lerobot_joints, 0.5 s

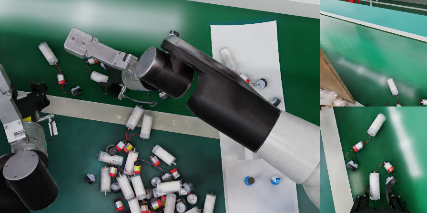R joints 58 9 -66 -60 40 55 15, 536 82 29, 30 43 -85, 83 -56 0, 32. L joints -13 25 22 -108 -62 44 56, 520 247 102, 78 15 -61, 18 -98 0, 32. Camera 271 16 955, 19 -3 -98, -18 -98 0
{"right_j1.pos": 57.8, "right_j2.pos": 8.6, "right_j3.pos": -66.3, "right_j4.pos": -59.8, "right_j5.pos": 40.0, "right_j6.pos": 54.9, "right_j7.pos": 14.7, "right_grip.pos": 46, "left_j1.pos": -12.8, "left_j2.pos": 25.0, "left_j3.pos": 22.1, "left_j4.pos": -108.3, "left_j5.pos": -61.8, "left_j6.pos": 44.4, "left_j7.pos": 55.5, "left_grip.pos": 46}

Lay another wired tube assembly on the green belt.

{"right_j1.pos": 58.3, "right_j2.pos": 10.5, "right_j3.pos": -64.8, "right_j4.pos": -64.3, "right_j5.pos": 40.9, "right_j6.pos": 58.5, "right_j7.pos": 14.0, "right_grip.pos": 49, "left_j1.pos": -12.8, "left_j2.pos": 25.0, "left_j3.pos": 22.1, "left_j4.pos": -108.3, "left_j5.pos": -61.8, "left_j6.pos": 44.4, "left_j7.pos": 55.5, "left_grip.pos": 48}
